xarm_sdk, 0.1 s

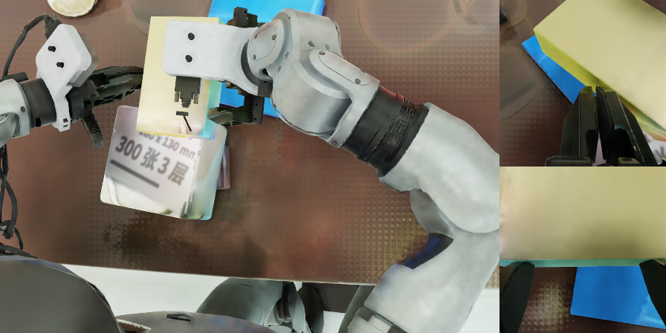R 296 28 143, 4 69 -72, 100 -6 0, 76. L 296 125 144, 39 -63 -67, -82 -57 6, 3. Camera 149 -198 721, 8 30 -95, 7 -95 -30
right.set_servo_cartesian([295.7, 28.3, 142.7, -179.9, -43.9, 86.6])
right.set_gripper_position(786)
left.set_servo_cartesian([296.1, 124.7, 144.4, 175.0, -48.0, -51.5])
left.set_gripper_position(30)

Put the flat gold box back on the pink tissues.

right.set_servo_cartesian([281.4, 42.5, 148.8, -180.4, -45.7, 88.1])
right.set_gripper_position(774)
left.set_servo_cartesian([278.6, 125.4, 147.6, 173.6, -49.2, -51.4])
left.set_gripper_position(39)
